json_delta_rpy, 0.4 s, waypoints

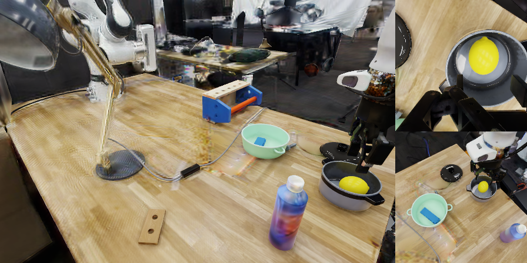R 321 43 102, 2 -1 -100, -60 80 -2, 61. Camera 217 588 428, 70 -52 -49, -61 -79 -2

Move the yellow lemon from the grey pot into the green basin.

{"arm": {"position": {"x": -4.4, "y": -1.2, "z": -46.4}, "rotation": {"roll": 0.4, "pitch": 0.2, "yaw": 1.2}, "grip": 0.71}}
